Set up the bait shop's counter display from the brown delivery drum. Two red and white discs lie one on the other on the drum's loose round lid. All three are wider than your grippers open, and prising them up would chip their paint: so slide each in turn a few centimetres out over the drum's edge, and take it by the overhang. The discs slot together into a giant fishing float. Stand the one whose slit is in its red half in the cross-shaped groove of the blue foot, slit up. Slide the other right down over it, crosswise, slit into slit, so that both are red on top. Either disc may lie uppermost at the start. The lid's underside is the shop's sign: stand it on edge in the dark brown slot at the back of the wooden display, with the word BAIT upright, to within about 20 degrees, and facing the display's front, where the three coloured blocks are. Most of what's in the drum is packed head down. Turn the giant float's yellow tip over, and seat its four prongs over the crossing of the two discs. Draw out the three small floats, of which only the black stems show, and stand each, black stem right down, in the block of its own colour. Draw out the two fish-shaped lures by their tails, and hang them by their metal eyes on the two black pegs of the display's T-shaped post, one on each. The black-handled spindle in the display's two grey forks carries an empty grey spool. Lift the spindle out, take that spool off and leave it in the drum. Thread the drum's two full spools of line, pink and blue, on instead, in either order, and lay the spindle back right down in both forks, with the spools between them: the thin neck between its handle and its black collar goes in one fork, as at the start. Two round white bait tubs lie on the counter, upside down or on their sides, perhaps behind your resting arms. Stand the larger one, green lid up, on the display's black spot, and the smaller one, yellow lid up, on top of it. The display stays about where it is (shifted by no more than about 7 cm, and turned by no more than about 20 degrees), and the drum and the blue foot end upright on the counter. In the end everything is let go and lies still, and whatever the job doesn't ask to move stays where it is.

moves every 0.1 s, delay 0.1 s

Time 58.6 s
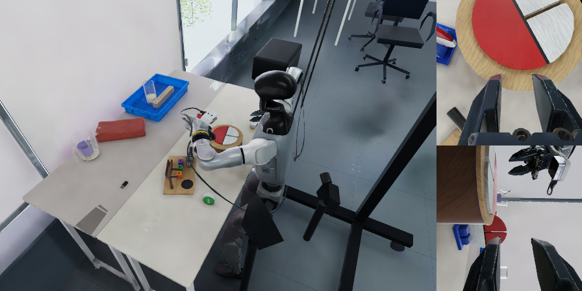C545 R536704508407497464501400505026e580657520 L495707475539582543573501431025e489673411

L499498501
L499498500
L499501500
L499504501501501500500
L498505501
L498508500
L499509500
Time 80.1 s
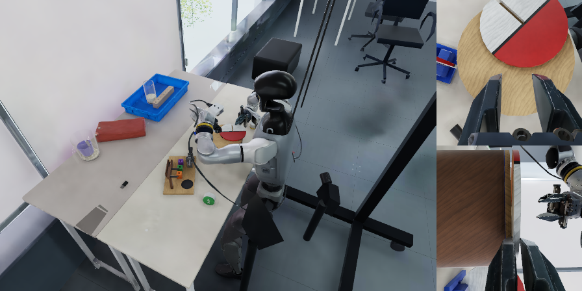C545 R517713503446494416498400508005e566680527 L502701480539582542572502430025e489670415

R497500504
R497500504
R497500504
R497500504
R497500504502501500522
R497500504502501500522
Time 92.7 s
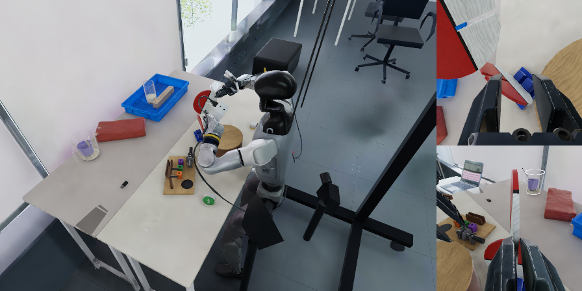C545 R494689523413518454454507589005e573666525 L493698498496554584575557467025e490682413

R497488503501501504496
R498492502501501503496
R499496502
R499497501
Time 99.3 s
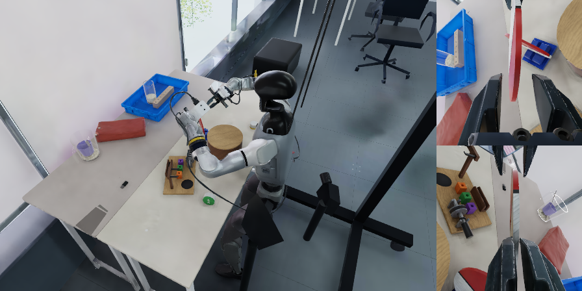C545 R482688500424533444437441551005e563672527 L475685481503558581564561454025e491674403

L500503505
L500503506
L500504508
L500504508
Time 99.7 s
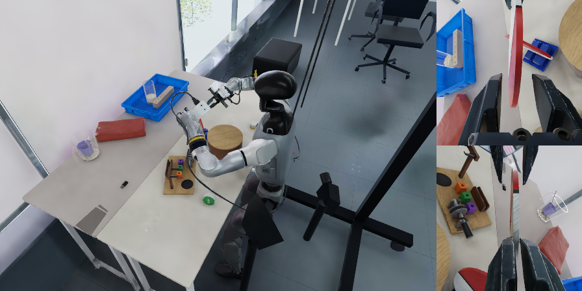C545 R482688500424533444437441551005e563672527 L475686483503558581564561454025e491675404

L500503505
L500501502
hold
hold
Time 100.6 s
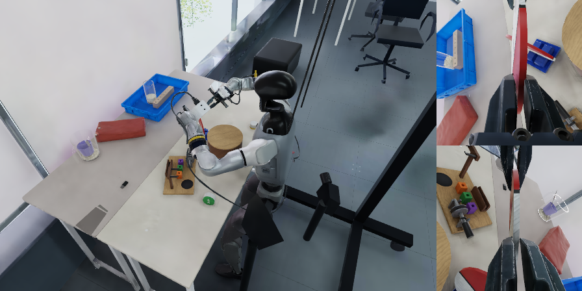C545 R483688500424533444437441551005e563672527 L475687485503558581564561454005e491676405

L501500500500500500495
L501500500500500500495
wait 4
R499500500500500500522 L495504501502494505495
R499500500500500500522 L490507502503488510495
R500501500500500500516 L486508502504484514496
L486507503504484516496
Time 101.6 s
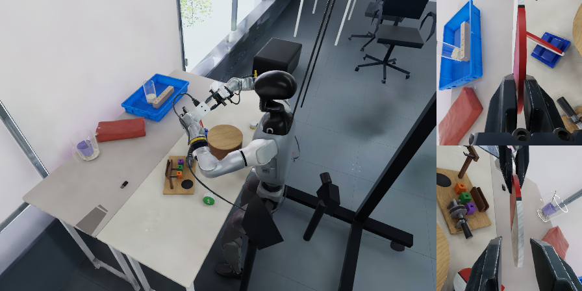C545 R482688500424532444438441551026e563672527 L471689485485555582563570465005e491677404

L484505503504484517496
L483504503504484517496
L481501502503484518496
L481500502502485518496
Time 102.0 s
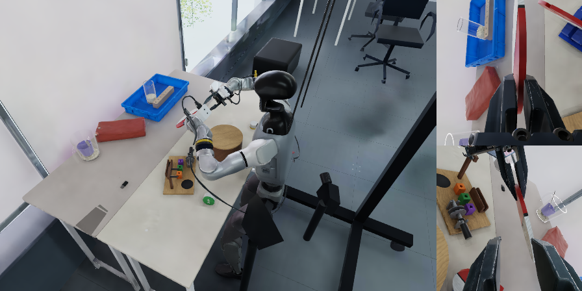C545 R482688500424532444438441551026e563672527 L464691486459547578553582479005e491678404

L480497502501486519496
L479493502501486520496
L479488503501487522496
L478485502500488522496
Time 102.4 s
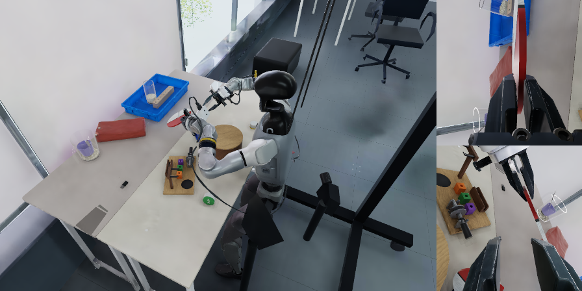C545 R482688500424532444438441551026e563672527 L458690486440537571539591486005e491678407

L479482503499490523496
L479480503498491523496
L480478504497493524496
L481476505497494525496
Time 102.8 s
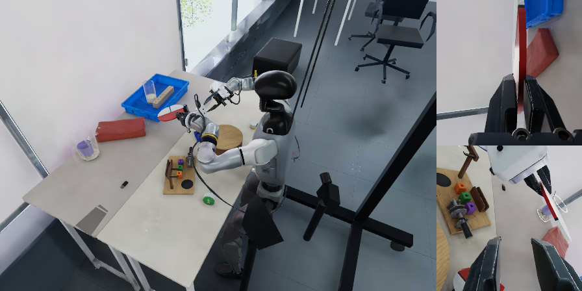C545 R482688500424532444438441551026e563672527 L451683488426521564515598486005e489676412

L484475507496497525496
L487475509495499525496
L491474510494501525496
L494475512494503524496
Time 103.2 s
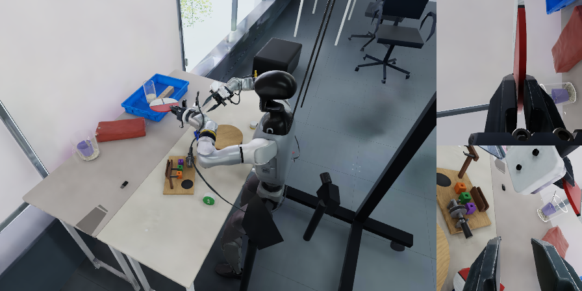C545 R482688500424532444438441551026e563672527 L446675491421503562488597481005e489673415

L497477512493505524496
L499478513493506523496
L502481513492507523496
L502482513493508523496e500497502
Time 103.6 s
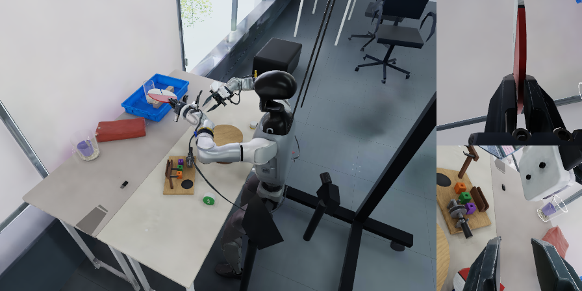C545 R482688500424532444438441551026e563672527 L446668495428487568460588474005e489670417

L505485513492510522496e500498501
L506486513492511522496
L507490512492511521496
L508491512492512521496
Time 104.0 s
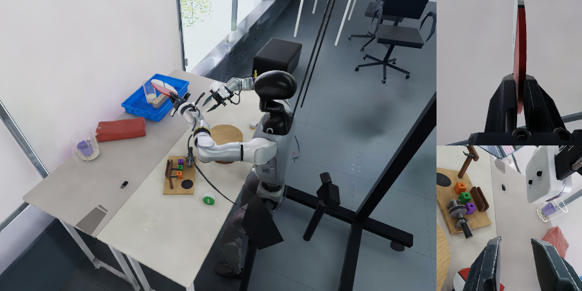C545 R482688500424532444437441551026e563672527 L448665499440478577439575474005e489668417

L508494510491512520496
L509498509491512520496
L509501507491512519496
L509502506491513519496
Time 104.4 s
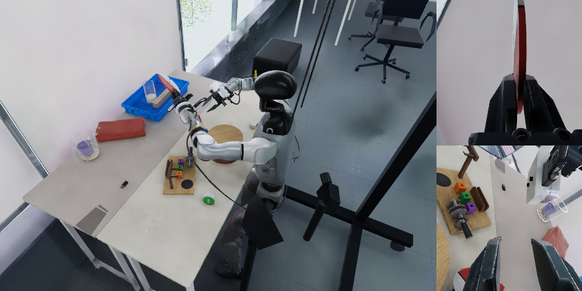C545 R482688500424532444437441551026e563672527 L451664502458474587421557479005e489667418

L510504505490514518496
L509507503490513518496
L510510502489513517496
L510511501489513517496
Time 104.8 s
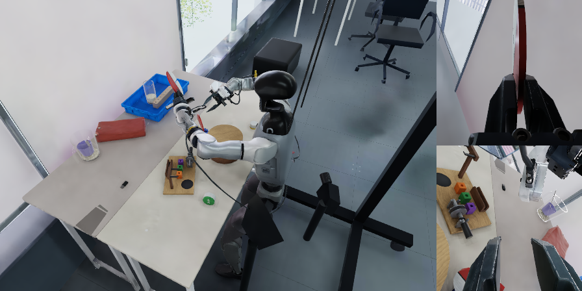C545 R482688500424532444437441551026e563672527 L455666504479478595408538489005e489666418

L509513499489513517496
L509515498489513517496
L508516495488513517496
L508517493488513516496
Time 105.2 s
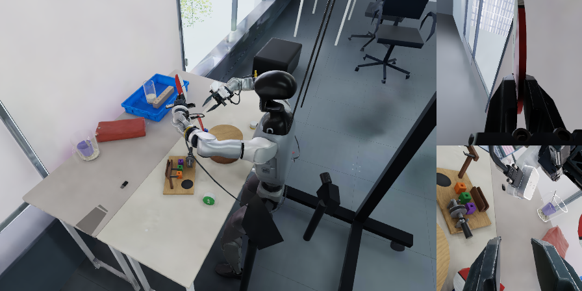C545 R482688500424532444437441551026e563672527 L460672502502489599401517504005e489665419

L507519490487512516496
L507520489487512516496
L506520487486511516496
L505521484486511516496
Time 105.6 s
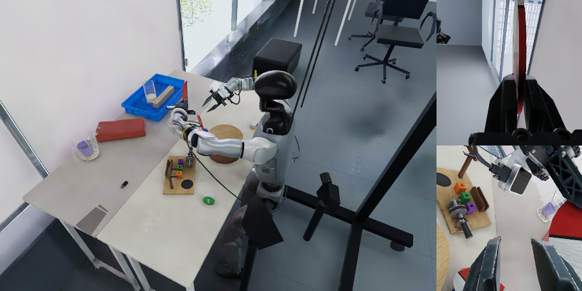C545 R482688500424532444437441551026e563672527 L465680498519506598402501519005e489664420

L505522482486510516496
L504522480486510516496
L504522477485509516496
L505524476484509516496
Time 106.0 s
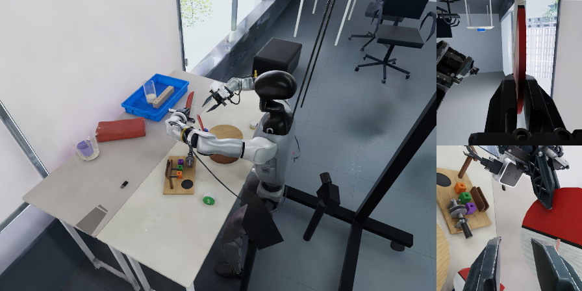C545 R482688500424532444437441551026e563672527 L467687492528524593406489531005e490662418

L505524473483508516496
L506526472482508515496
L505526470482507515496
L505527470482507514496
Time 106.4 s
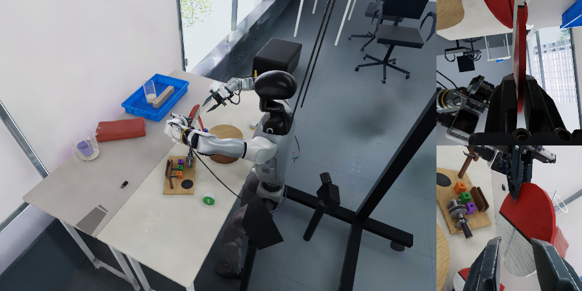C545 R482688500424532444437441551026e563672527 L470695482532546583413481545005e491659414

R505497504 L502518480488504510496
R511495508 L500510490494502505496
R518490513 L497503498
R522485516 L496500499
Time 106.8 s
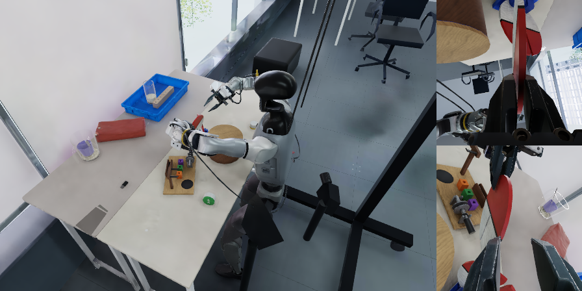C545 R487688503424534445437442551026e566669527 L471699477532556576417479551005e491657412

R514487510500500496500 L495500499
R505489503500500491500 L495500499
R493496495500502485500 L495500499
R489502492501503481500 L495500499
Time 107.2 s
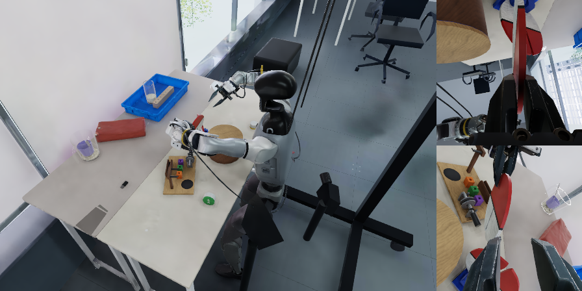C545 R489685505427541445432446550026e566666526 L471699477533557576417479551005e491657412

R486506491501504479500 L495500499
R487509493503505477500 L495500499e501495504
R488511496503505478500 L496500499e501494504
R489510499503505481500 L497499500
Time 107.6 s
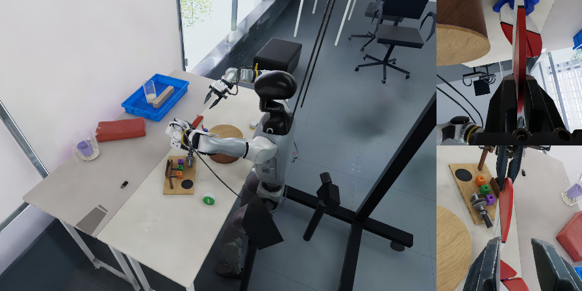C545 R484685499438558447422462550026e557667527 L471700477532558575417479552005e491656413

R491509500502505484500 L497499500
R494506502502504490500 L498498501
R495504501502503492500 L498498501
R494502500502502493500 L498498501
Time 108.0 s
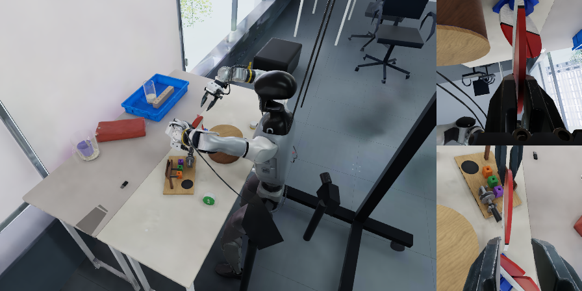C545 R482688499446568450419474552026e549666525 L471700477532558575417479551005e492656413

R493501497502502492500 L498498501
R493501499502503491500 L498498501
R494501499502503492500 L498498501
R496501501501502496500 L498498501
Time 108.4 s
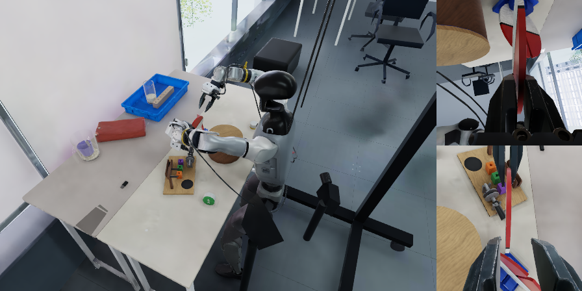C545 R480688497452573452417481553026e545665524 L471700477532557576417479551005e492656413

R498500502 L498498501
R498498502 L499498501
R499498501 L499498501
R499498501 L499498501
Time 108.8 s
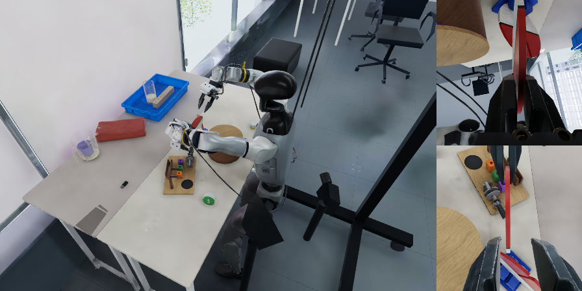C545 R480689497453574452418483554026e543665523 L470700477531557576417479551005e492656413

R499498501
R499498501
R499498501
hold
R499498501
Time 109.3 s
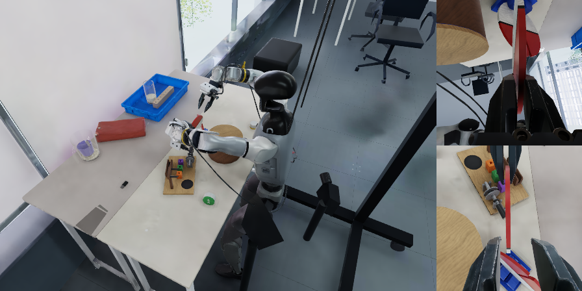C545 R480689497453574452418483554026e543665523 L470700477531557576416478551005e492655413

R499499501
R499499500
R499499500
hold
R499499501
R499499501
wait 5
R500500495501499501500
R500501490501499502500
R498506486
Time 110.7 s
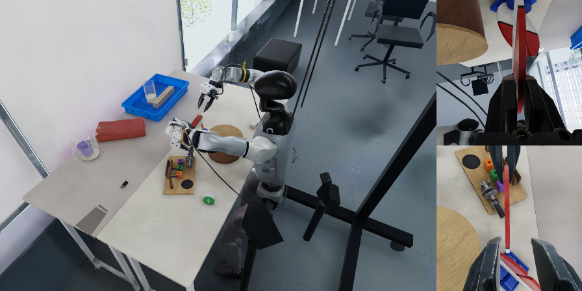C545 R480689497451574454418479553026e542665523 L470699477531557576416478550005e492655413

R496509485
R494511487
R494510491
R495510493
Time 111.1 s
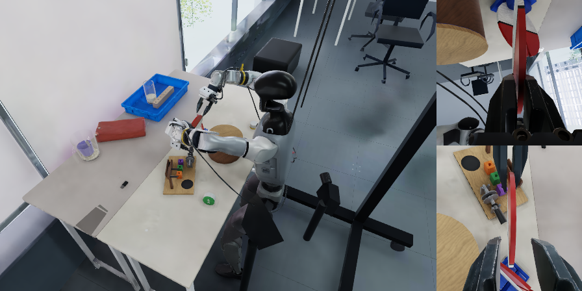C545 R478692492451574453417479552026e541666522 L470699477531557576416478550005e492655413

R497508496
R498507497
R497507497
R497508496
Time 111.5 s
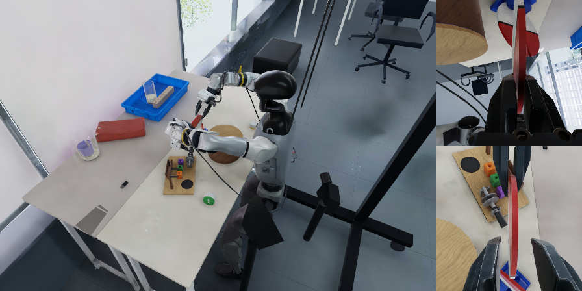C545 R477694491451573453417479552026e539667522 L470699477531557576416478550005e492655413

R496508496
R497506497
R498504498
R500503500
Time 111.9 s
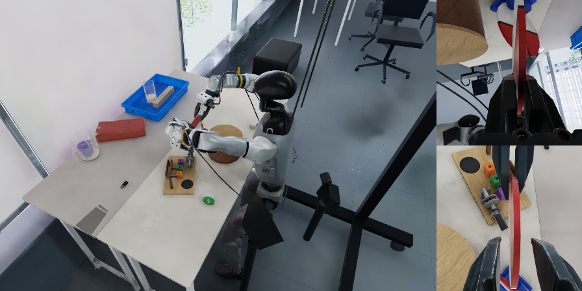C545 R476695490451573453417479552026e538668521 L470699477531557576416478550005e492655413

R500502500
R500502500
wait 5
R500501501499500500474
R500501501499500500474
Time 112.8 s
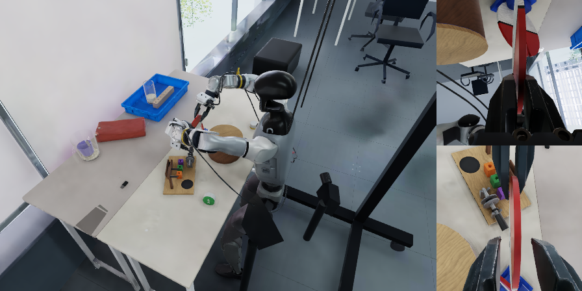C545 R476696490452574453417480553009e538668521 L470700477531557576416479550005e492655413

R500499500500499501488
hold
hold
hold
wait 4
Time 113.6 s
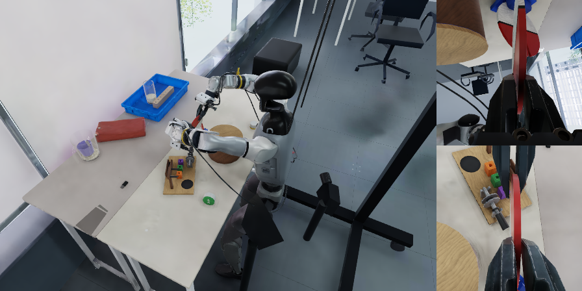C545 R476696490452573452417480552005e539669522 L470699477531557576416478550007e492655413

L500500500500500500522
L500500500500500500522
L500500499500500500515
L500500500
hold
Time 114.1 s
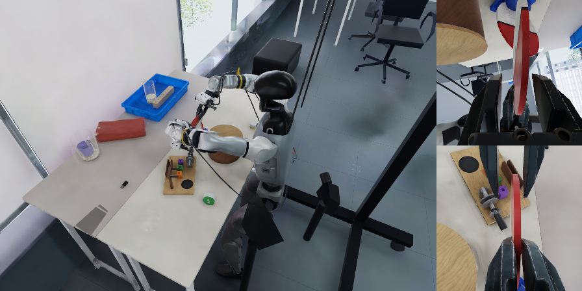C545 R476696490451573453418479553005e539669522 L470699477531557576416478550025e492655413

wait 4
L498496494
L496491487
L493484479
L491479474499499499500
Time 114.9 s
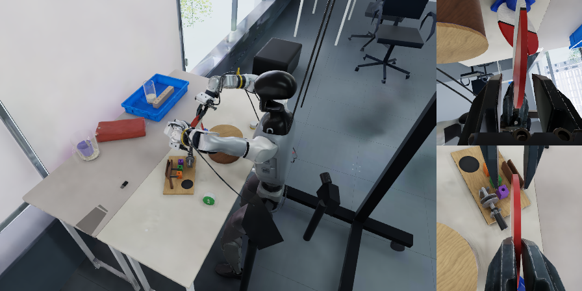C545 R476696490451573453417479553005e539669522 L469697473531557576416478550025e492654411

R500498503497503500496 L495487483498494493500
R501496507494506501496 L500496493496489487500
R501494509492508502496 L506505502495487483500
R502494509491508502496 L508508504495486482500
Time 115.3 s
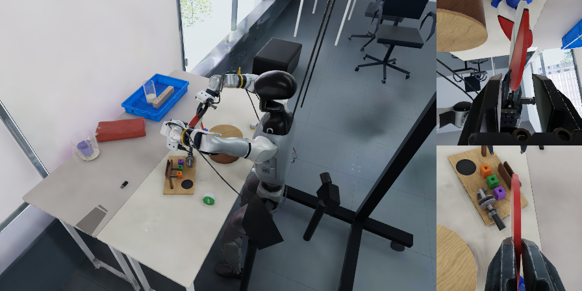C545 R476695492448571452421481558005e540669522 L468692470529556578410488542025e494652409

R502493509491508502496 L508509505495485481500
R502493510491508502496 L508509506495485481500
R502492510492508502496 L508509506495485481500
R502492510492508502496 L509509506494486482500
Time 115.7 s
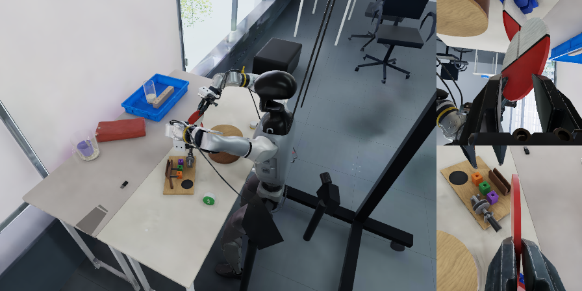C545 R477693496441564451428485568005e545670524 L470694472526554580404509525025e494650409

R503492511492508502496 L509509506494486482500
R504493512492508502496 L508509507495486481500
R504492512492509502496 L508509506495486481500
R504492512493509502496 L509508507495486482500
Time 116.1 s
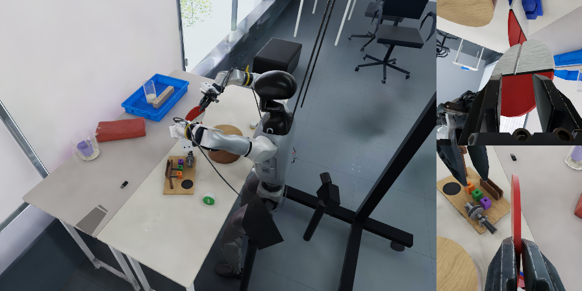C545 R478690501433558453437490577005e549671526 L473697475522554581406533504025e494649411

R505491512493509502496 L509508507495486482500
R505491514493509502496 L510507507495486482500
R506491514493509502496 L509506507496486481500
R506491514493510502496 L509507507496486481500
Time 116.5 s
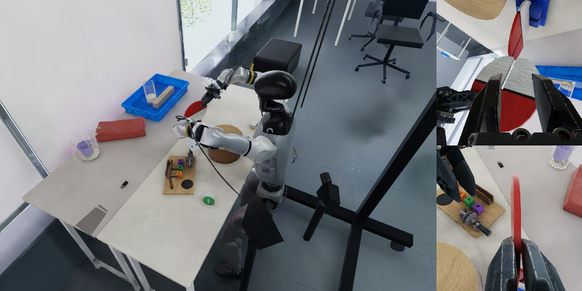C545 R480687506427553457447494584005e554670527 L475699478519554582415551486025e494649413

R508491514494510501496 L509506508496486481500
R508490514494510501496 L508507507495485482500
R509490514495510501496 L507508506495485482500
R509491514495510502496 L508508506495485481500e496507500
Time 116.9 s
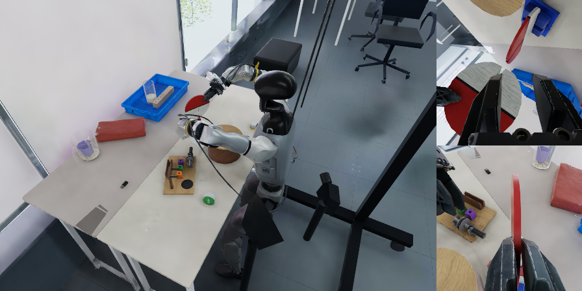C545 R483683511421550464458498591005e560669527 L478700481515555582430565469025e494650414

R511490514495510502496 L509509507496486481500e496508500
R511489513496510502496 L508506507497486482500
R507490507497507501496 L505503506498491488500
R506494506497506501496 L507505505497491487500
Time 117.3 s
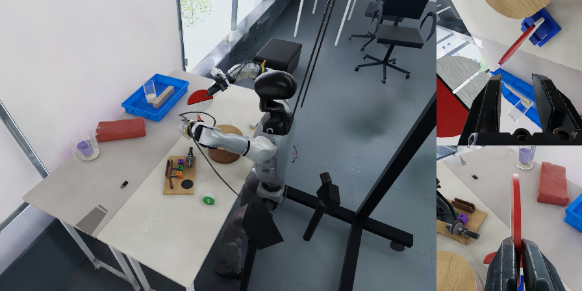C545 R486680514417547471467500594005e565667527 L479701483512555582446574459025e493651415

R507500507497507500496 L508508504496490485500
R506500507498506500496 L505506503497490488500
R503501502499503501496 L507507503497491487500
R501505501 L506508504497490487500
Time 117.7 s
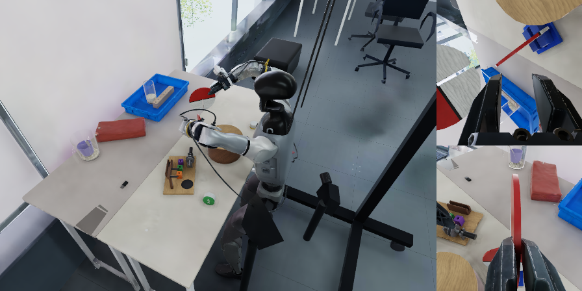C545 R488680516415547475472502596005e568666526 L481703484511557581461578451025e493651416

R501507502 L506507504497491488500
R500507501 L506507504497490487500
R500508502 L506508504496490487500
R500509502 L506507504497490487500
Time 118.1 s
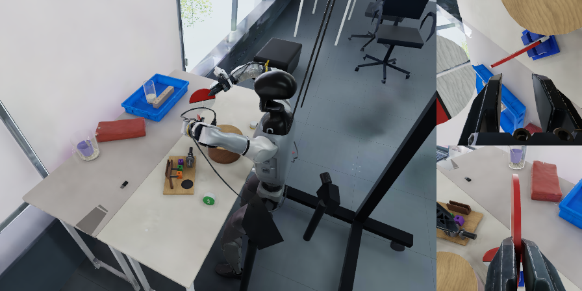C545 R488683516415547475472502596005e569666526 L483704487509558581478580445025e493652416

R500505502 L504506502498494491500
R500503502 L503504500499497495500
R500502503 L502504499
R500502503 L501504498
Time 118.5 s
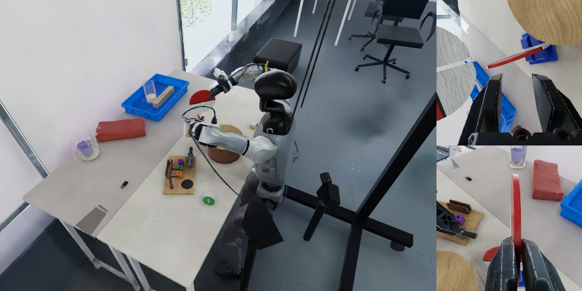C545 R488684515415546474472502596005e569666526 L483704487509559580486581443025e493652417

R501502503 L501504498
R501502503 L501503498
R500502503 L501503499
R500502502 L502503499
R500503502 L501503498
R500503502 L501503498
R501503502 L501503498
R501503502 L501503498
R500503502 L501503498
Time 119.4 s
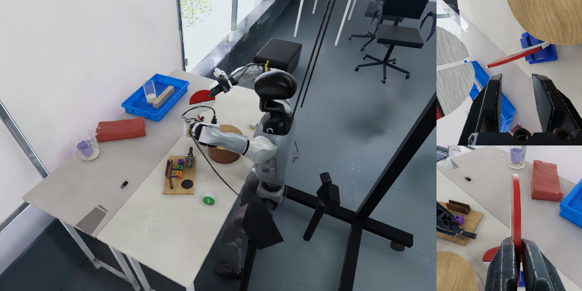C545 R488684515415546475472502596005e569666526 L483704487509559580486581442025e493652417

R500502503 L502503499
R500502503 L501503499
R500502503 L501503499
R500502503 L501502499
R500502503 L501502499
R500502503 L501502499
R500502503 L501502499
R500503503 L501502499
R501503502
R501502502
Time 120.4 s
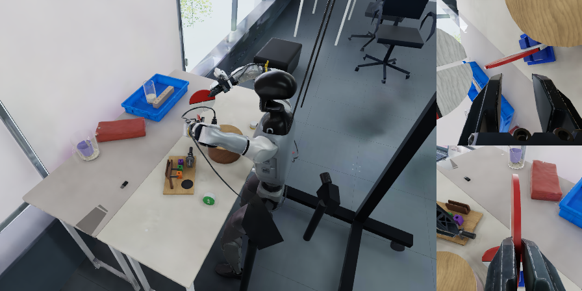C545 R488683516415546475473502596005e569666526 L483705487509559580486580442025e493652417

R501502501
R500502501
hold
R498504500
R496506500
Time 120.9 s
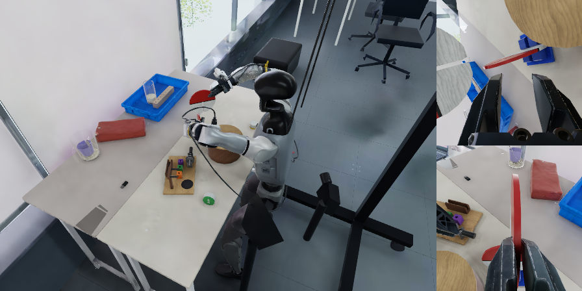C545 R488684515415546475473502596005e568667526 L483705487509559580487580442025e493652417

R495508500499501500496
R495509500
R495508500
R495510500
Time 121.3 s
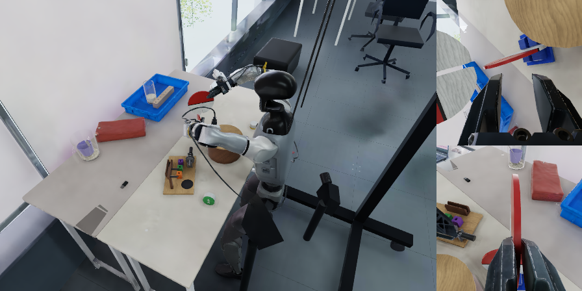C545 R486686515415545475473503596005e567668527 L483705487509559580487580442025e493652417

R496507501
R496506500500501500496
R495506501
R497506500
